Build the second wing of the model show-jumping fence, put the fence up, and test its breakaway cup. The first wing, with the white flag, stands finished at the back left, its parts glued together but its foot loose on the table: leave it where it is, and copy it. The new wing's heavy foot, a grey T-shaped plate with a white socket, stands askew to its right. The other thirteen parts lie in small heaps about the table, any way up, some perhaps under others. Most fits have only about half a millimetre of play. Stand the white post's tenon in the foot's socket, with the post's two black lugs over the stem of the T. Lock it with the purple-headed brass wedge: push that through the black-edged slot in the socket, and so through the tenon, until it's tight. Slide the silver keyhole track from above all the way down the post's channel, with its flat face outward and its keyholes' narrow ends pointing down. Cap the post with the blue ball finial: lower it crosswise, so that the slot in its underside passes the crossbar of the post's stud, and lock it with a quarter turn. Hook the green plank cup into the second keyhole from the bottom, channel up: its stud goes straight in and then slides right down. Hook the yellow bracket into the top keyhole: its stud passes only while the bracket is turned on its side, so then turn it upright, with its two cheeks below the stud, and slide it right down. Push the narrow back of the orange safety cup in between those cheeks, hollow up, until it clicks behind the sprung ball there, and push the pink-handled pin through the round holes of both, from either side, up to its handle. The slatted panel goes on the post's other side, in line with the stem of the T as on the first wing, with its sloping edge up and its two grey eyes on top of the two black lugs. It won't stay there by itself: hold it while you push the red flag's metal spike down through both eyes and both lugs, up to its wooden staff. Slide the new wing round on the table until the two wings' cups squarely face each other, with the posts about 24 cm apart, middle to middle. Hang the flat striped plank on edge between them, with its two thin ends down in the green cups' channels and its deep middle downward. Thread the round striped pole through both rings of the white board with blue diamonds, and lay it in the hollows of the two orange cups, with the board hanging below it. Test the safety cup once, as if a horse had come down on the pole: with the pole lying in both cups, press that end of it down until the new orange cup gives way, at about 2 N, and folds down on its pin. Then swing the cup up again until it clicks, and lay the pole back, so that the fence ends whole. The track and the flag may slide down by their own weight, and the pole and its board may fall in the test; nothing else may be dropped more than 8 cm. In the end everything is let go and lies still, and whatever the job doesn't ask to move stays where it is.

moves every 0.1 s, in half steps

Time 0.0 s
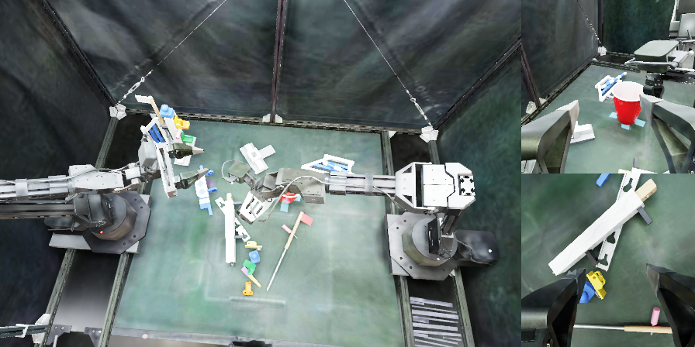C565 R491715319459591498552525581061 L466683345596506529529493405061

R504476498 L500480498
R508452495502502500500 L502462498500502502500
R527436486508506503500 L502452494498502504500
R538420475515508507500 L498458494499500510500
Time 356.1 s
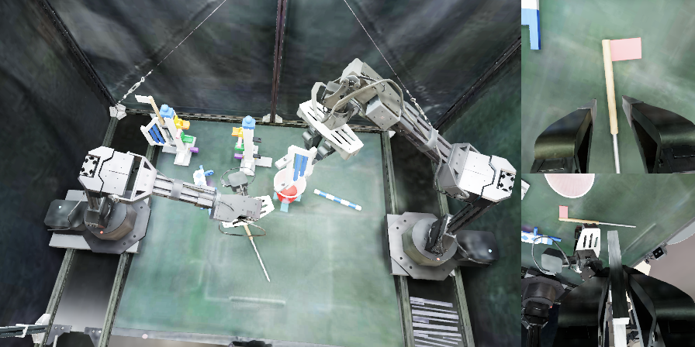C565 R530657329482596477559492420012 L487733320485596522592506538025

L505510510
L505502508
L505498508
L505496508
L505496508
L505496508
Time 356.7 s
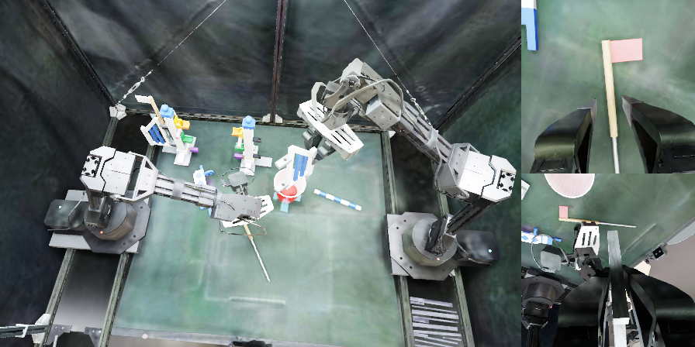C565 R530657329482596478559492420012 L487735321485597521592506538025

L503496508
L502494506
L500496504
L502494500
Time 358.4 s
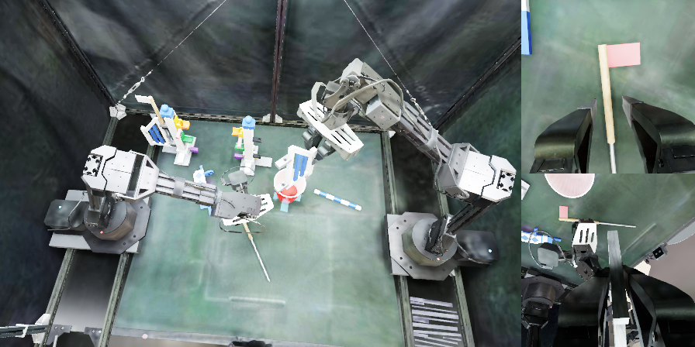C565 R530657329482596478559492420012 L487738322486597521592505538025

L487562513501498508500
L489550511
L490536507
L494528504
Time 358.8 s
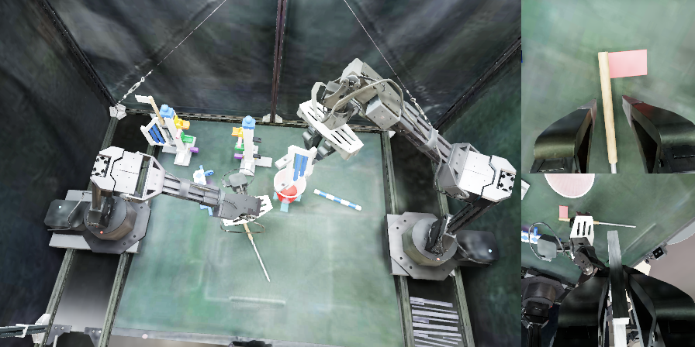C565 R530657329482596477559492420012 L486744324485597521592506538025

L494522504
L492522503
L492518503
L492516503
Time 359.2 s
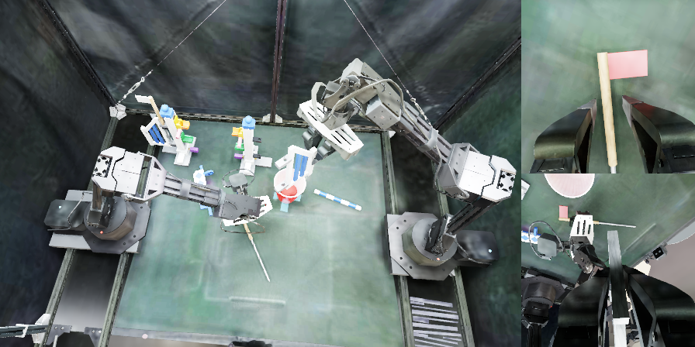C565 R530657329482596477559492420012 L486744324485597521592506538025

L492516501
L492516503
L496512500
L496508502502500502494
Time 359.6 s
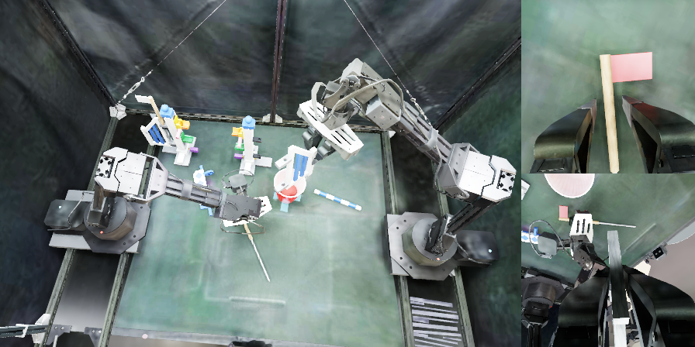C565 R530657329482596477559492420012 L486746324483596521592507539024

L498504502500500500494
L500502500
hold
hold
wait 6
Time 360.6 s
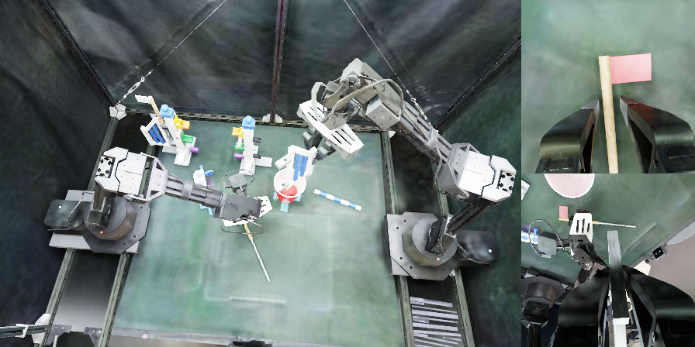C565 R530657329482596477559492420012 L486746324484596521592507539020

L498500500500500502480
L498500498500500500480
L500500500500500500491
L500500500500500500491
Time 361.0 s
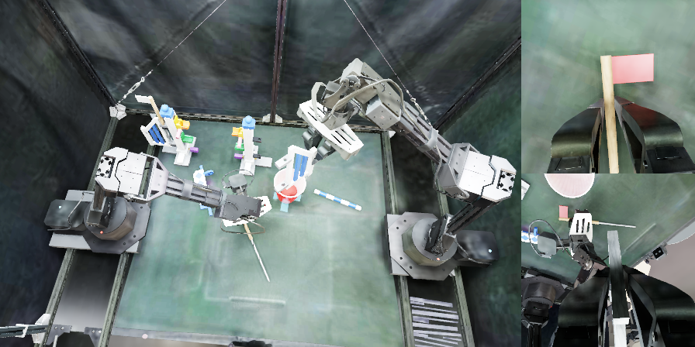C565 R530657329482596477559492420012 L486746324483596521592507539009

L500500498500500500491
L500494500
L498488498
L500470498
L502454496
L508440495
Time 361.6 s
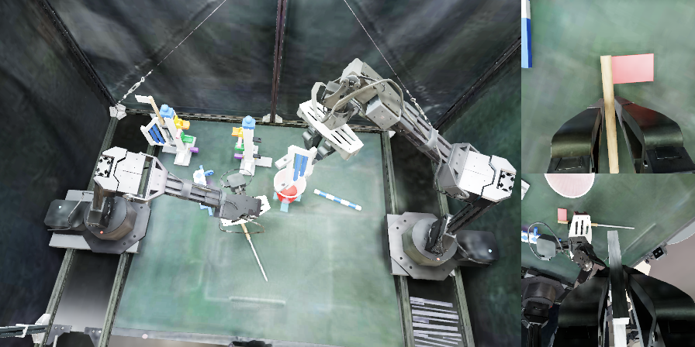C565 R530657329482596477559492420012 L483744324480596521591511540009

L516430495500504494491
L518446493499504492491
L516464495500504494491
L516476495500502494491
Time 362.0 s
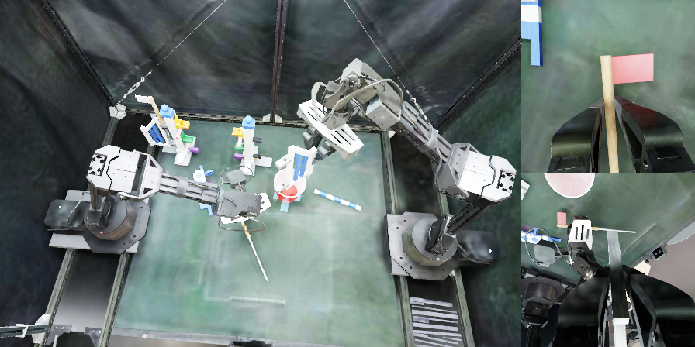C565 R530657329482596477559492420012 L484739324480596521591511539009

L516478495502502494491
L516480497501502492491
L516480495501502492491
L512484495500502494491
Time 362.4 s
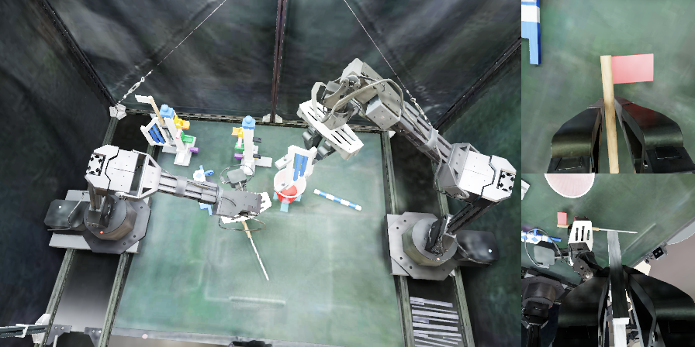C565 R530657329482596477559492420012 L485738324482596521592509539009

L510488495
L504492498
L502496498
hold
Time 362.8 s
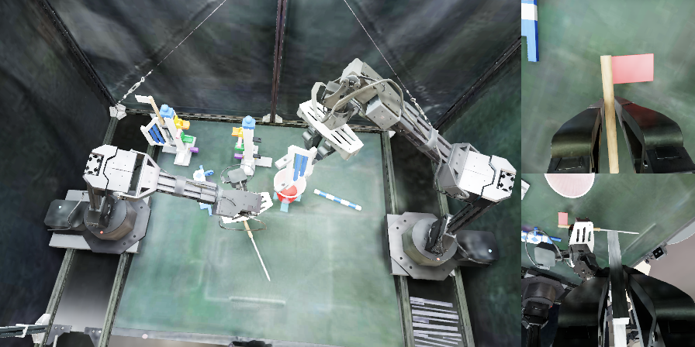C565 R530657329482596477559492420012 L486736324483596521592508539009

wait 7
L483480489502502500491
L467460480504504500491
L468444502516514501491
L476440528528522504491
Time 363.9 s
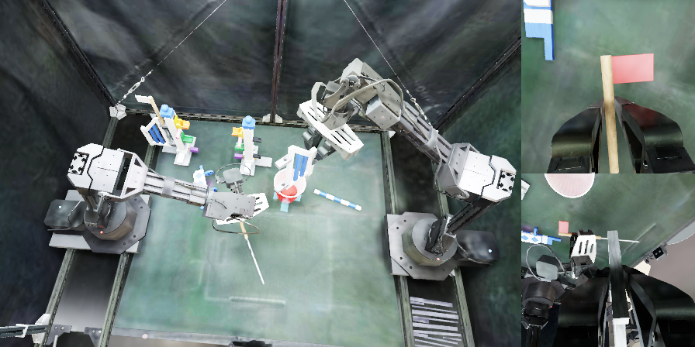C565 R530657329482596477559492420012 L483729323486595527594505534009

L490442553536524505491
L499444564540526505491
L507444564540526505491
L515438563540526503491
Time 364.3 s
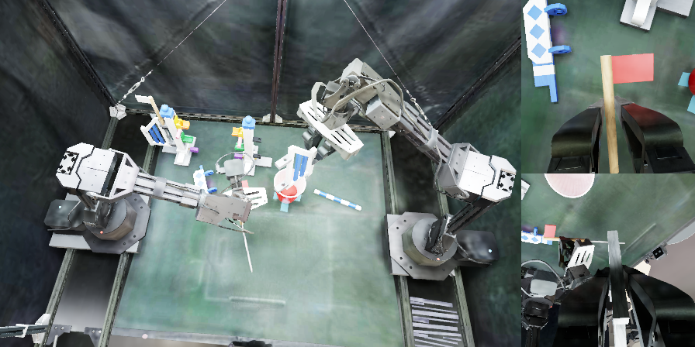C565 R530657329482596477559492420012 L483718333489586549598501520009

L511456543528516502491
L517452541528516502491
L521442545532518502491
L519450537528514500491
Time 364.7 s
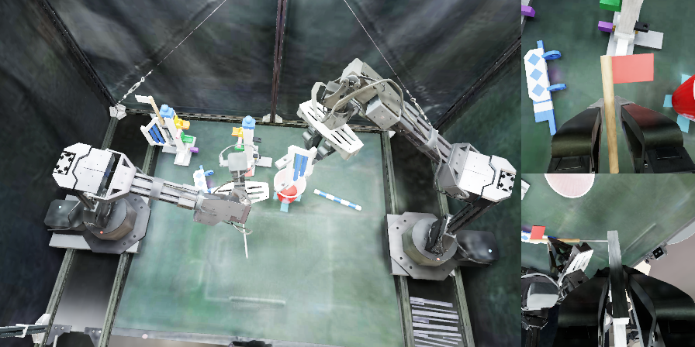C565 R530657329482596477559492420012 L485710340494577564599499511009

L519446535530514500491
L521436539534516502491
L518444533528514502491
L518438533530512502491
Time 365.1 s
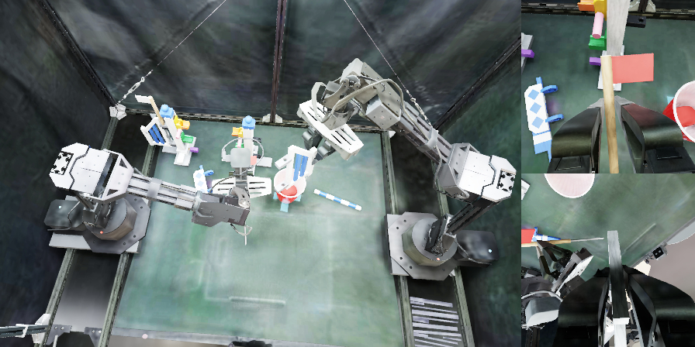C565 R530657329482596477559492420012 L488701346499565576600498503009

L520430533534512502491
L520436529530510500491
L520430525532510500491
L520422525534510500491
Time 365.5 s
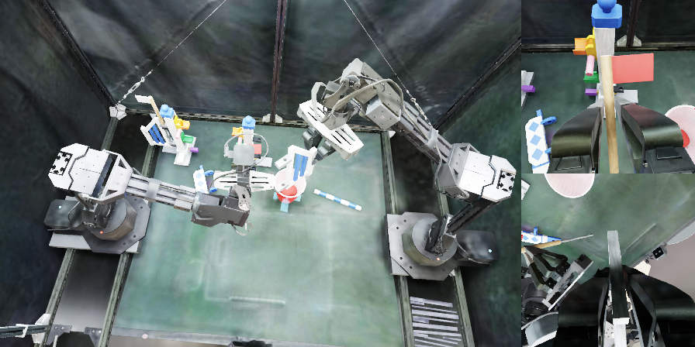C565 R530657329482596477559492420012 L491690351504550586600499496009

L518426521532510500491
L517426519532508500491
L517418519536508499491
L517424517532508500491
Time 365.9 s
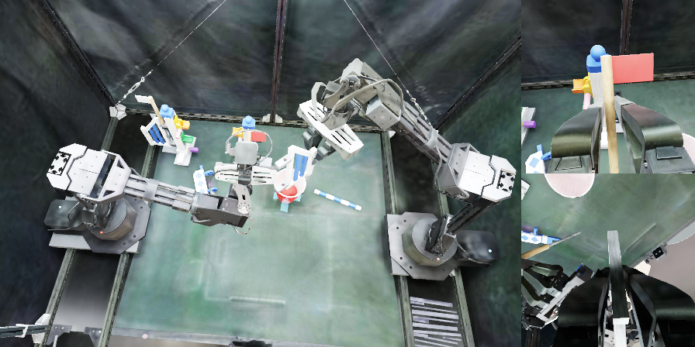C565 R530657329482596477559492420012 L494677354508534594600500491009

L515420513534506498491
L515414513536506497491
L513420509532506498491
R511510483496504496490 L511416507534504498491
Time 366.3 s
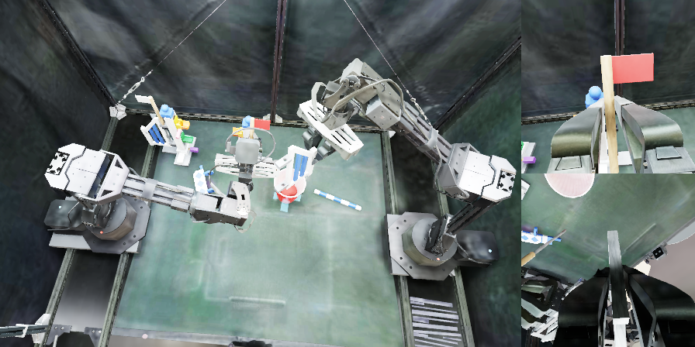C565 R530657329483596477559492420012 L496664356512516598599500488009

R520516467492508495490 L510412505536504497491
R523516460490508495490 L510418503534502496491
R531520450487508493490 L508422505532502496491
R539526435483508489490 L509422507532500496491
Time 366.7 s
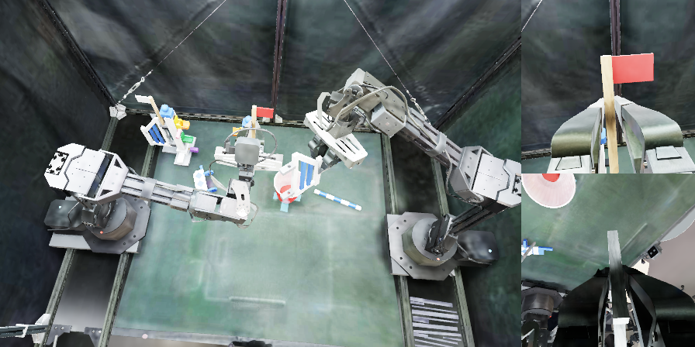C565 R535661323486595472553483417012 L497651356514497599599500486009

R543532427481510489490 L507422510532500496491
R530524448487506493490 L505444510524500496491
R522536464490512495490 L509456535522498498491
R518554475489520493490 L512458559524498498491
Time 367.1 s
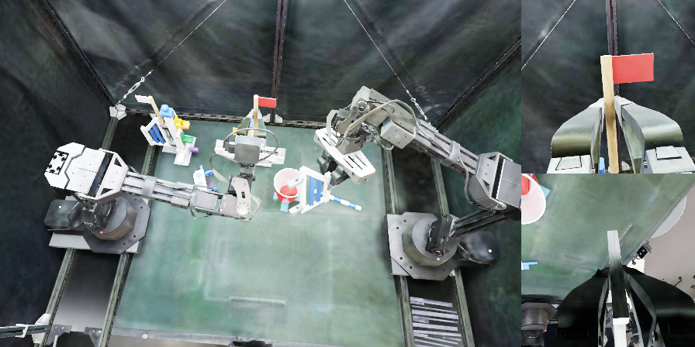C565 R540667316488593466545474415012 L499642358515483597599500485009

R515558479489522493490 L513462567524496498491
R498554506496522498490 L513482563516496499491
R482552533502522502490 L514502555508500501491
R474554554506524504490 L518514553
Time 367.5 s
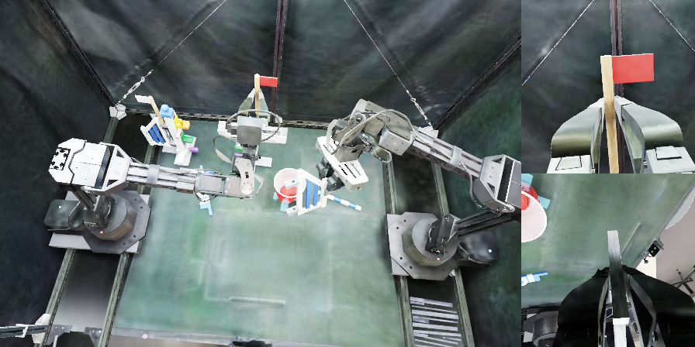C565 R539675318484593467534474410012 L499638369513476596599499486009

R479542546504518502490 L515516541
R481544547504518502490 L512516531
R482548553506520502490 L512516525
R477556566508522503490 L512518525
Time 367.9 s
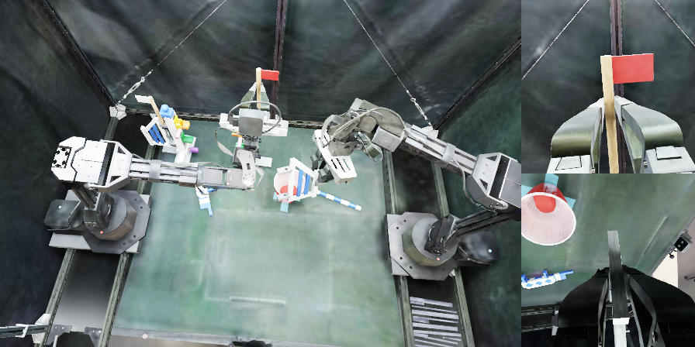C565 R536682327478594473525479405012 L500638373514476596599499485009

R484546551506516502490 L510516521
R488546553506516500490 L509514515
R488548557508518501490 L511514509
R487556569510520501490 L509512507
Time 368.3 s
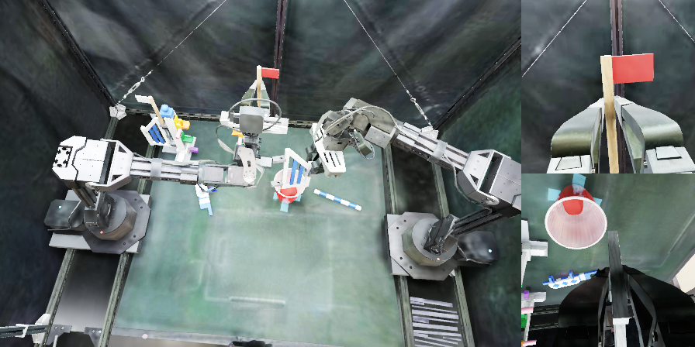C565 R533689337474595481516485402012 L500639375514476596599499486009

R492544553506516502490 L509514507
R496546552506516502490 L507510508
R498550560508518501490 L507510508
R499556572510520501490 L502504504
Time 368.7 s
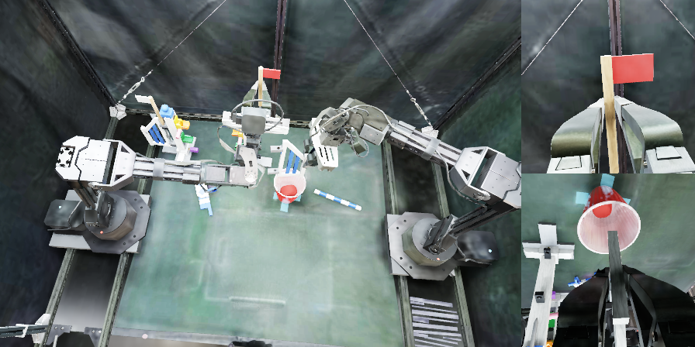C565 R532696347470595489507491401012 L501640375514475596599500486009

R500544554506514500490 L500504502
R500546552506514500490
R500550556508516499490
R501558568512518501490
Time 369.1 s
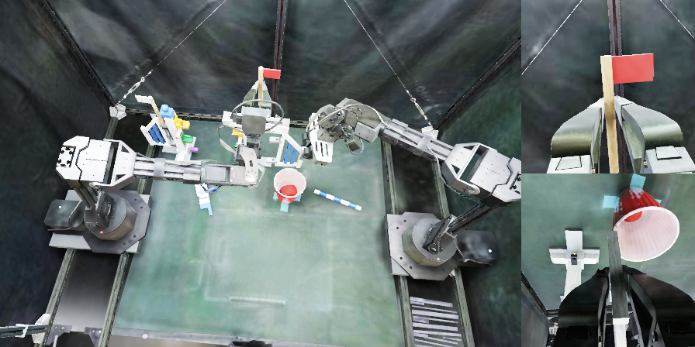C565 R531703357469595497498496400012 L501640376514475596599500486009

R502544552508514499490
R500548550508514499490
R496556552510514499490
R494564563512516501490
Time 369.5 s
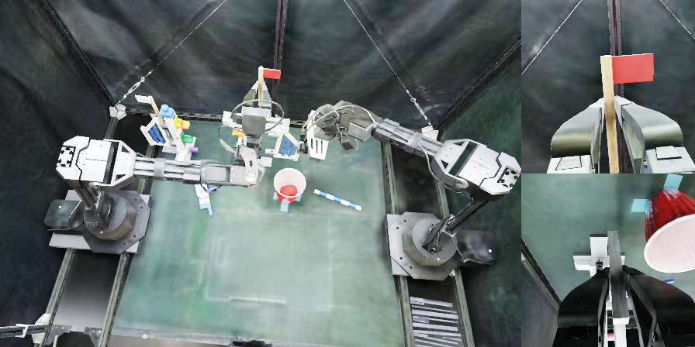C565 R530711366468595506490503401012 L501640376514475596599500486009

R497550548508512499490
R488552535508508499490
R480554525506506498490
R475554522506506498490
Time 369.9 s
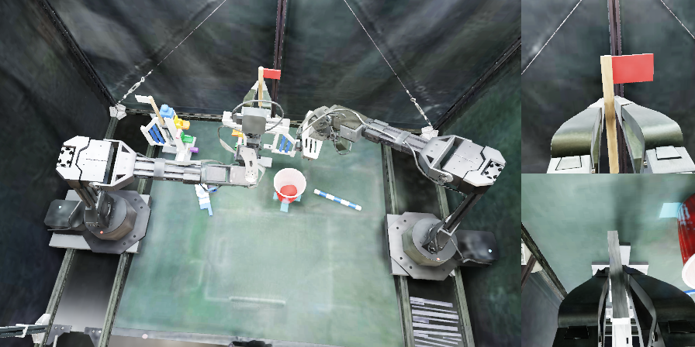C565 R529720373470595512484507402012 L501640376514475596599500486009

R475544516506504500490
R473530512506502502490
R478516508
R478506498498498500490
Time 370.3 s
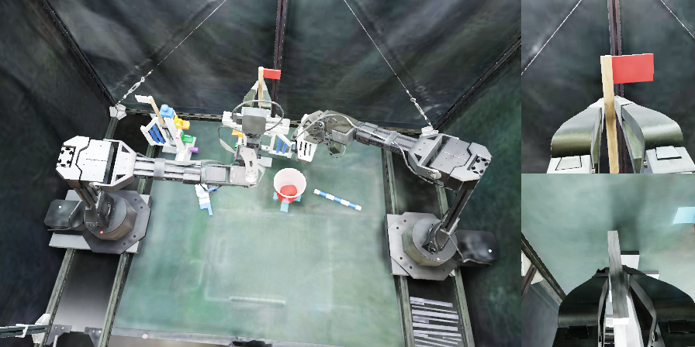C565 R527726375471595514482509402012 L501640376514475596599500486009

R475500488494496498490
R475500484492496499490
R477498482492496499490
R479498485494498498490
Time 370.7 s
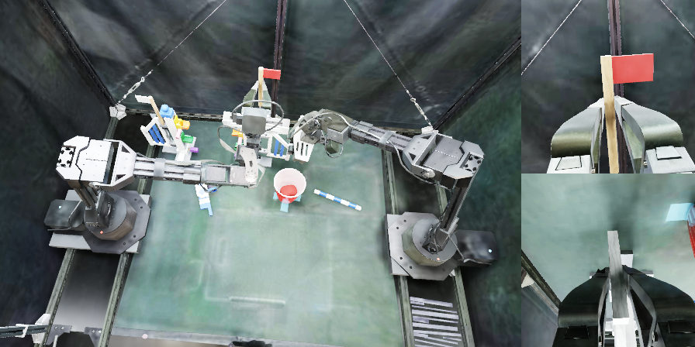C565 R525726373473596509483504402012 L501640376514475596599500486009

R481498485494498498490
R481496483492496499490
R483496485494496498490
R487496491
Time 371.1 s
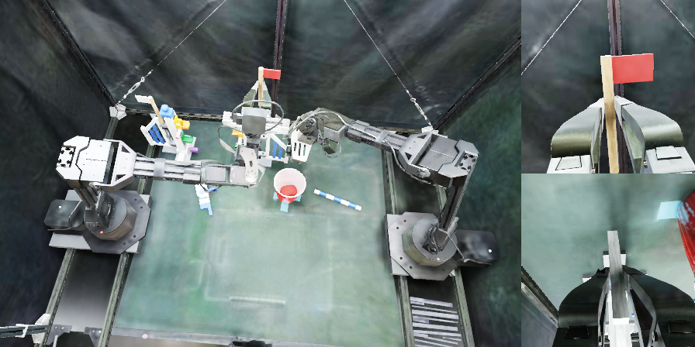C565 R524726371474597504484500401012 L501640376514475596599500486009

R488494495
R490496497
R488496495
R490494497
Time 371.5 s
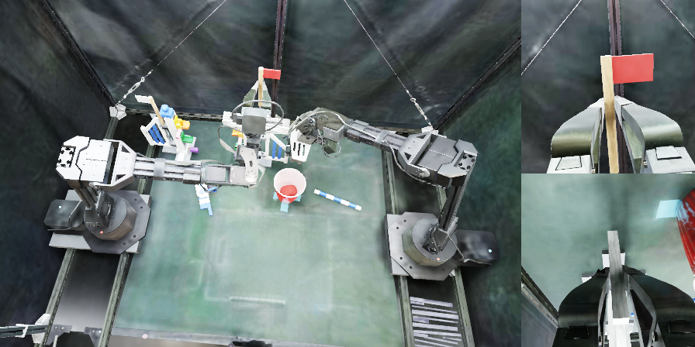C565 R523726371474597504484500401012 L501640376514475596599500486009

R492496497
R494498498
hold
hold
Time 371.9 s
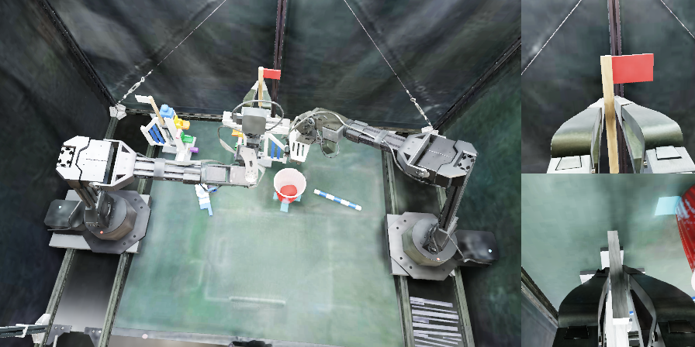C565 R522726371474596504485500401012 L501640376514475596599500486009

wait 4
R496500500 L502508500
R494504498 L502512498
R494504498 L502514500
R494504498 L500516500
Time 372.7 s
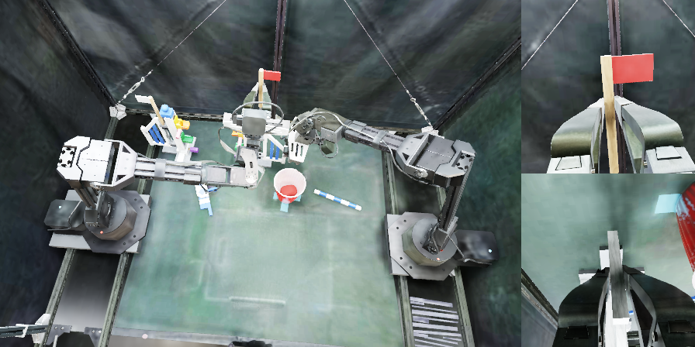C565 R521726371474596504485500401012 L501642376514475596599500485009

R494502500 L500518502
R494502500 L500518500
R496504500 L500510500
R498506500 L500506500
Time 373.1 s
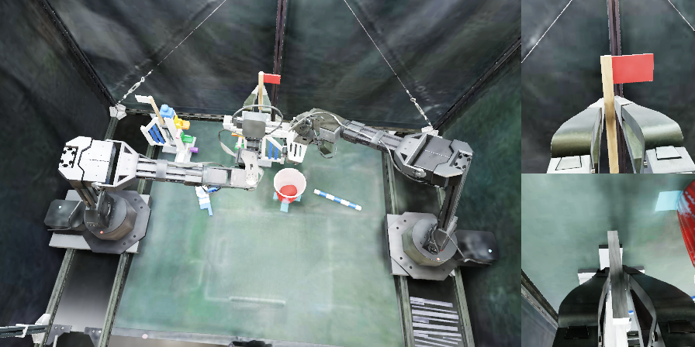C565 R520727371474596504485500401012 L501644376514476596599500485009

R500506500
R502504498
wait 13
L500504502500498500491
L500508498
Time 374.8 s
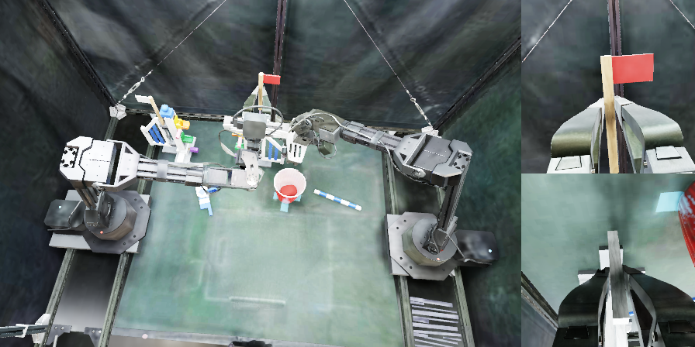C565 R520727371474596504485500401012 L501645376514475596599501486009

L500508500
L500506498
L500510500
L500510500
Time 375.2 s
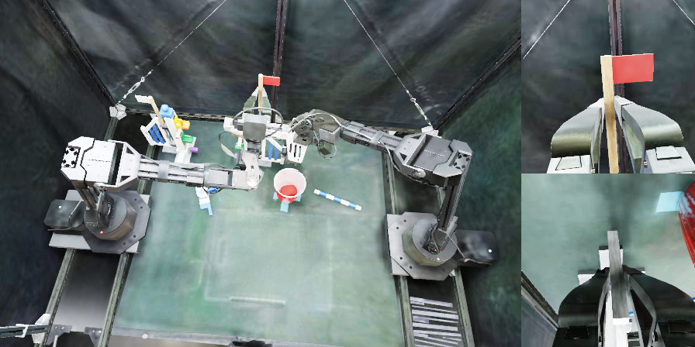C565 R520727371474596504485500401012 L501646376513475596599501486009

L500510502
L500510498
L498510500
L500514500
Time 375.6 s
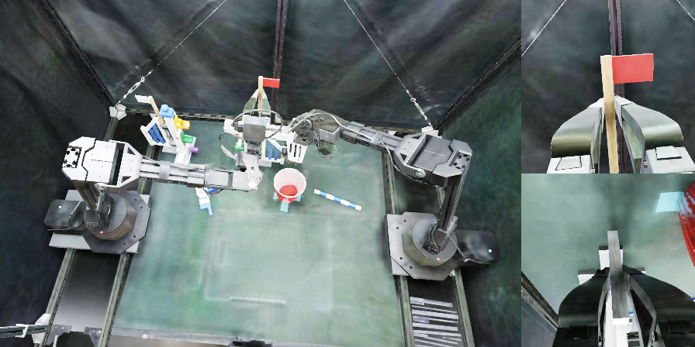C565 R520727371474596504485500401012 L501648376513475596599501486009

L502516498
L500516500
L500510500
L502506498
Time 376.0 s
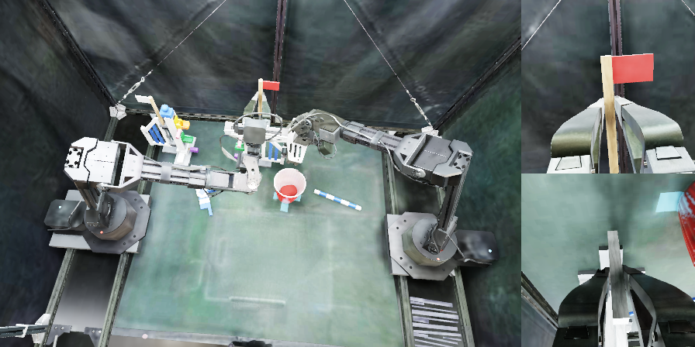C565 R520727371474596504485500401012 L501650376513475596599501486010

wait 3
R500498504
hold
hold
L500512500
L500526500
L502540500
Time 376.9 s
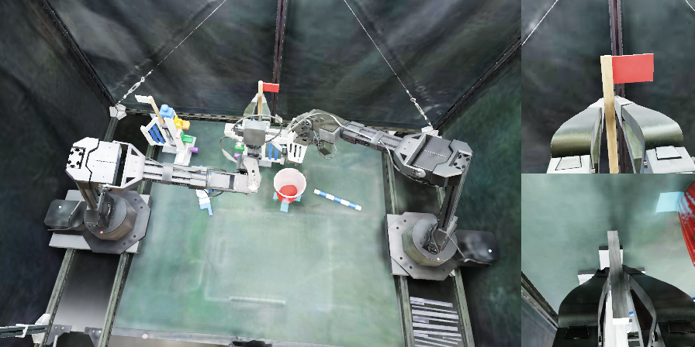C565 R520727371474596504485500401012 L501653376513475596599500487010

L502542498
L502542498
L502542498
L502544498
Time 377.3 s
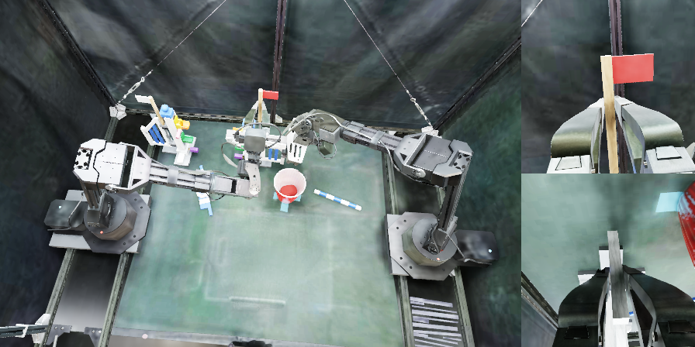C565 R520727371474596504485500401012 L501660376513475596599500487010

L502542498
L500540498
L500538500
L500530498
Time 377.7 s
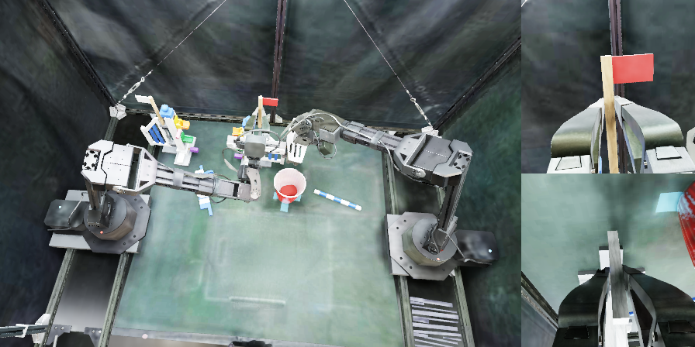C565 R520727371474596504485500401012 L501666376513475596599500487010

L500522498
L500518498
L500520498
L500522500
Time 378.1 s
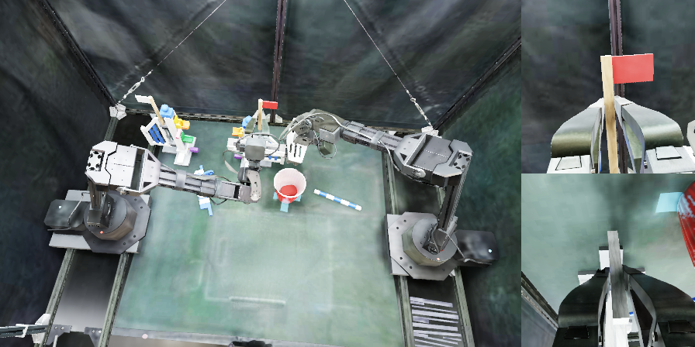C565 R521727371474596504485500401012 L501669376513475596599500487010

L498514498
L500514498
L500516498
L500514498
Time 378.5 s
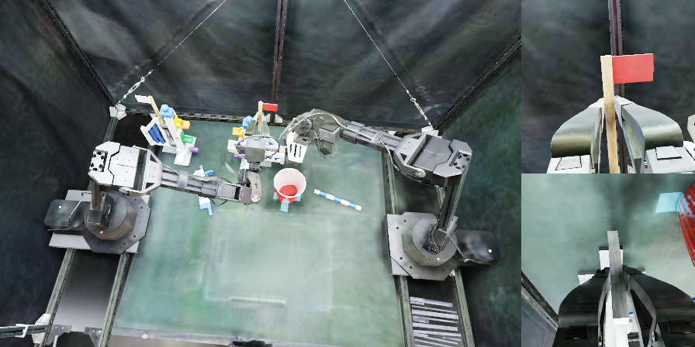C565 R521727371474596504485500401012 L501671376513475596599501487010

L500508498
hold
L498504498
hold
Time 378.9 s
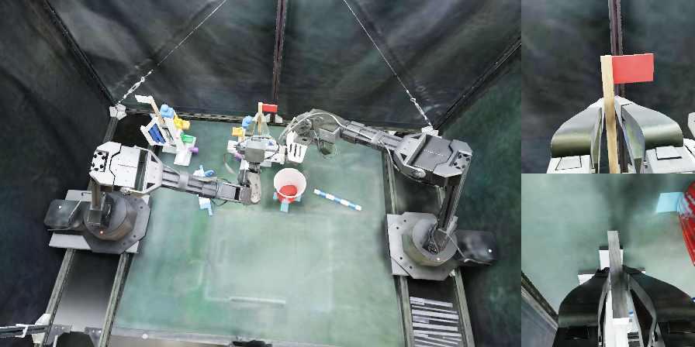C565 R521727371474596504485500401012 L501672376513475596599500487010

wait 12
L500502500
L500506500
L500512502
L500514502
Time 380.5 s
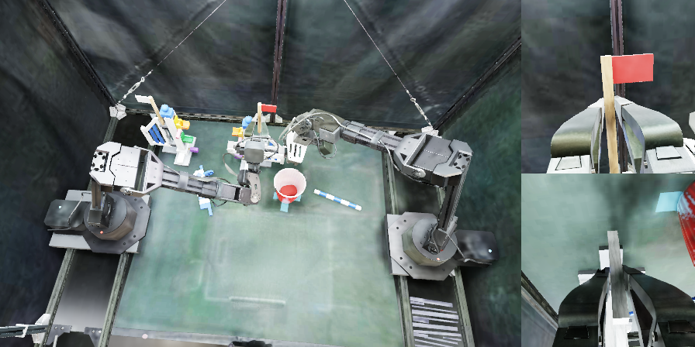C565 R520727371474596504485500401012 L501673376513475596599500487010

L502516502
L502518500
L504518500
L502518500
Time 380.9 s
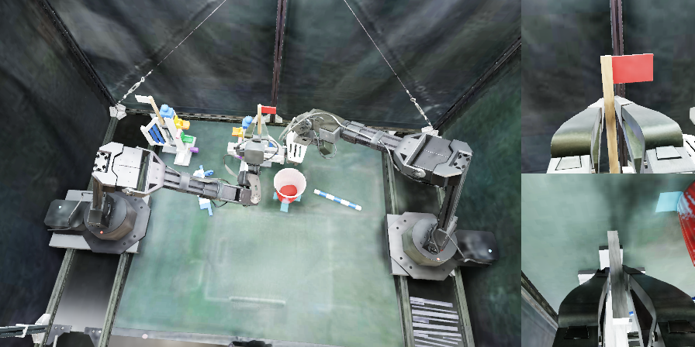C565 R520727371474596504485500401012 L501674376513475596599500487010

L504518500
L502518500
L502518500
L502524502
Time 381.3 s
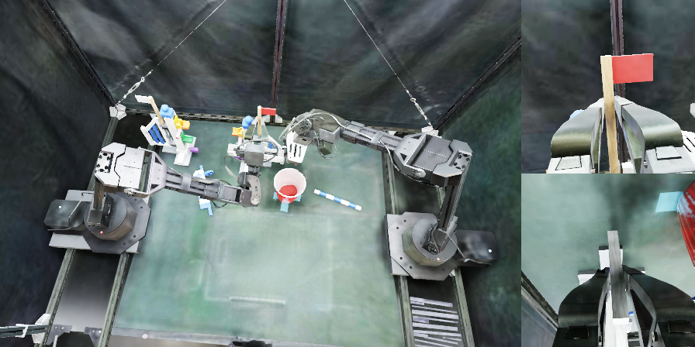C565 R520727371474596504485500401012 L501676376513475596599500487010

L502522502
L502516500
L502512500
L502514500
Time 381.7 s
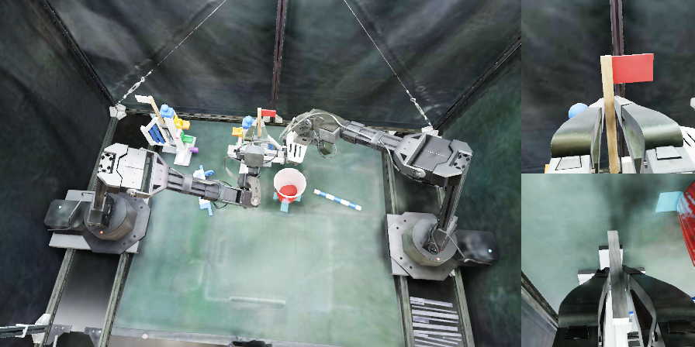C565 R520727371474596504485500401012 L501678376513475596599500487010

L502512500
L502512502500498502514
L502510502500498500510
L502508502500500502507
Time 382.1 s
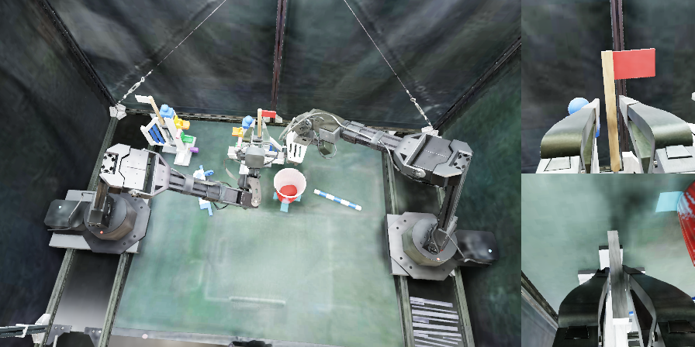C565 R520727371474596504485500401012 L501679376512475596599501488019

hold
hold
hold
R500500500500500500514
